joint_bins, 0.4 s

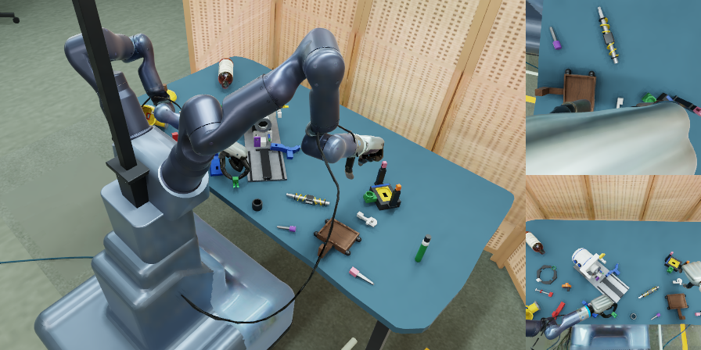R joints 71 -39 -31 -116 -50 50 -12, 403 -343 201, -3 17 -98, 98 20 0, 55, tips -13 84 129, -27 129 150, -30 77 98, -43 78 81, -58 81 72. L joints -49 -97 -1 -88 83 41 1, 245 -12 39, -48 -57 -67, 77 -64 1, 17, tips -4 93 113, 16 109 145, 17 78 90, 32 83 76, 51 85 69. Camera -399 -758 994, 52 50 -69, 70 -71 1

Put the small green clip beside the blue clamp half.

128 128 128 128 128 128 128 160 128 128 128 128 128 128 128 128 128 128 128 128 128 128 128 109 150 118 101 68 121 202 0 128 128 128 128 128 128 128 128 128 128 128 128 128 128 128
